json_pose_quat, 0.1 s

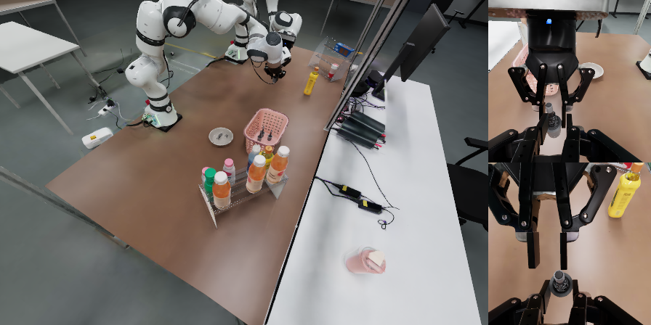R 531 -24 248, -4 57 -82, 100 7 0, 32. L 518 8 290, 4 -83 -56, -100 -7 2, 28. Camera 844 -1156 876, -22 55 -81, 88 46 7
{"right": {"position": [0.531, -0.024, 0.248], "rotation": [0.217, -0.651, -0.698, -0.206], "gripper": 0.032}, "left": {"position": [0.518, 0.008, 0.290], "rotation": [0.327, 0.649, -0.600, 0.335], "gripper": 0.028}}

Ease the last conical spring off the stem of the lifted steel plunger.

{"right": {"gripper": 0.000}, "left": {"position": [0.531, -0.008, 0.279], "rotation": [0.322, 0.650, -0.598, 0.340]}}
